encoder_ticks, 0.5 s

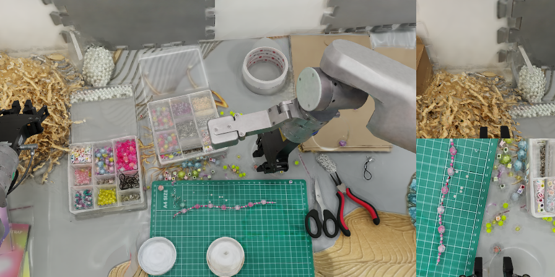R joints 66 32 -81 -89 9 42 63, 411 -56 64, -2 29 -96, 99 12 2, 22. L joints 9 53 -3 -115 -65 37 23, 506 353 162, 87 -1 -50, -1 -100 -1, 13. Camera 114 73 859, 40 -4 -92, -10 -100 0
2794,2412,1126,1037,2154,2530,2769,22,2148,2647,2017,741,1310,2469,2314,13

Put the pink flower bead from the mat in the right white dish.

2912,2244,915,1156,2097,2513,2810,21,2148,2647,2017,741,1310,2469,2314,14
